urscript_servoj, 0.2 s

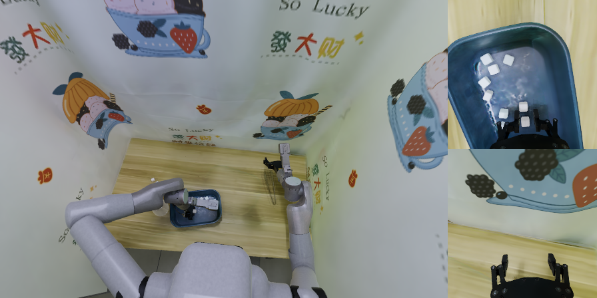R joints 15 15 -7 -103 21 61 -2, 563 -228 142, 79 14 -60, 17 -99 -1, 70. L joints -90 51 117 -115 -40 51 -36, 313 158 40, 0 -14 -99, -100 1 0, 25. Camera 74 -11 1181, 46 3 -89, 6 -100 0
servoj([0.2538, 0.2679, -0.1174, -1.7920, 0.3668, 1.0701, -0.0326]) # right
rq_move(0) # right
servoj([-1.5758, 0.8975, 2.0421, -2.0098, -0.6922, 0.8902, -0.6220]) # left
rq_move(164) # left

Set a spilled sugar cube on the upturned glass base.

servoj([-1.6561, 0.9808, 2.0133, -2.0292, -0.7403, 0.9535, -0.6731]) # left
rq_move(161) # left
